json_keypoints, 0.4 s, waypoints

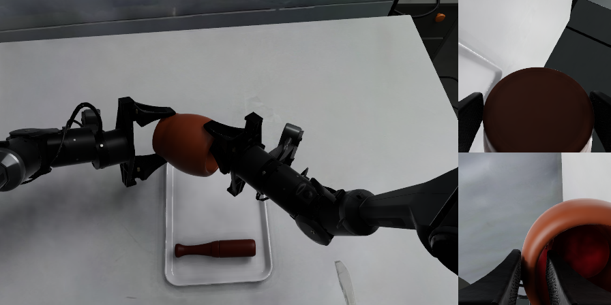R 362 0 166, 78 62 -9, -28 21 -94, 20. L 400 83 119, 35 -87 -36, 48 -17 86, 83. Camera 17 23 745, 47 -7 -88, -14 -99 0
{"right": {"points": [269.0, -74.3, 177.4, 367.9, -3.8, 184.7, 356.8, 4.5, 147.5]}, "left": {"points": [358.8, 187.1, 162.0, 424.9, 74.5, 163.1, 375.6, 92.0, 74.1]}}

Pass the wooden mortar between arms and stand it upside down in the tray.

{"right": {"points": [268.1, -74.1, 176.7, 369.5, -5.7, 192.7, 353.8, 6.1, 138.8]}, "left": {"points": [359.5, 187.2, 162.1, 415.8, 78.0, 145.6, 386.1, 88.6, 91.8]}}
